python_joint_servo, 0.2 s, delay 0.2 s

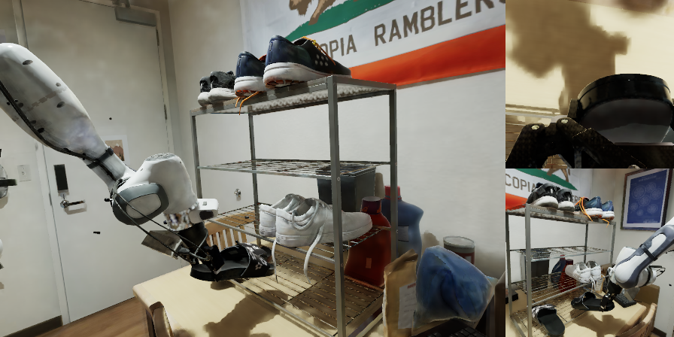R joints -25 -9 23 -154 18 163 -24, 477 -26 162, 29 2 -96, -9 100 0, 84. Camera 84 -655 524, 68 73 -12, 73 -68 -7
arm.servo_j([-0.432, -0.155, 0.410, -2.696, 0.309, 2.841, -0.420])
arm.gripper.move(0.084)

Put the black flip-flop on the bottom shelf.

arm.servo_j([-0.417, 0.170, 0.388, -2.540, 0.133, 3.133, -0.300])
arm.gripper.move(0.044)
